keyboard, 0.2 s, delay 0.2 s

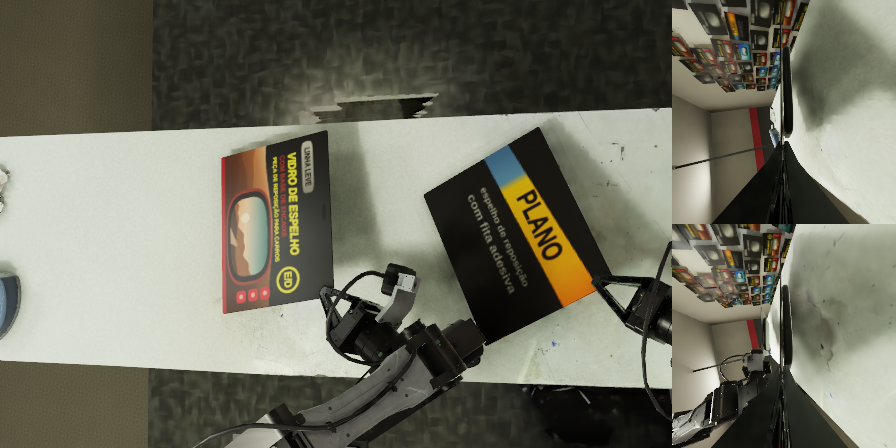R -50 1227 -33, -84 31 44, 25 95 -20, 3. L -408 1212 -51, -75 30 59, 24 95 -18, 2. Camera 1321, -31 95 4, 95 31 0

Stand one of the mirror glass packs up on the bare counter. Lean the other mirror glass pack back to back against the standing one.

R> r1 x3 L> x2
